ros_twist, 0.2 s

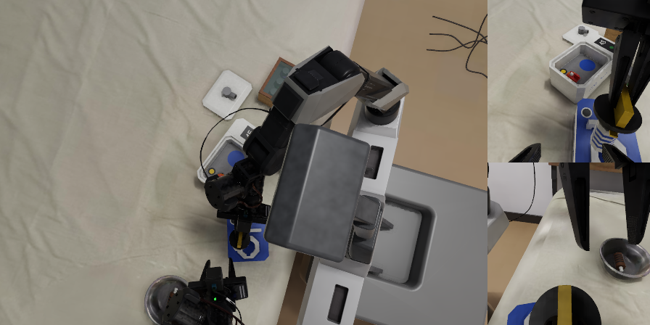R 237 92 218, -7 70 -71, 99 15 5, 8. L 263 165 238, 20 -58 -79, -92 -38 5, 43. Camera 235 71 1062, 5 -17 -98, -96 -28 0

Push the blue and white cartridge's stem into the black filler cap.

right_twist: {linear: {x: -0.058, y: 0.064, z: -0.070}, angular: {x: -0.93, y: -0.14, z: 0.29}}
right_gripper: {position: 0.000}
left_twist: {linear: {x: 0.044, y: 0.121, z: -0.007}, angular: {x: 0.43, y: 0.28, z: 1.34}}
left_gripper: {position: 0.043}
